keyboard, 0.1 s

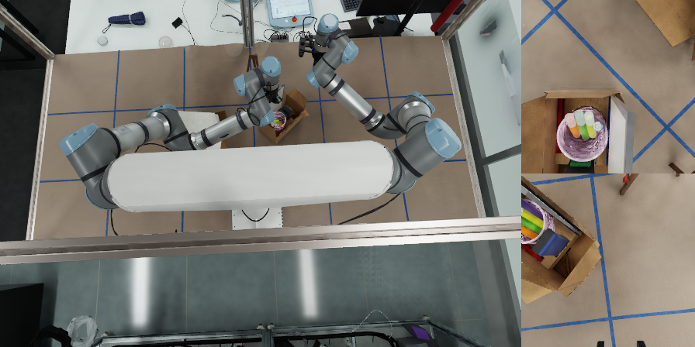R 253 1324 823, 0 100 0, 9 0 100, 31. L 34 1367 676, 1 100 2, -74 -1 67, 6. Camera 1645, -1 98 22, 100 1 0

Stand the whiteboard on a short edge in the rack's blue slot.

R> x1 L> d1 f3 w1 x6
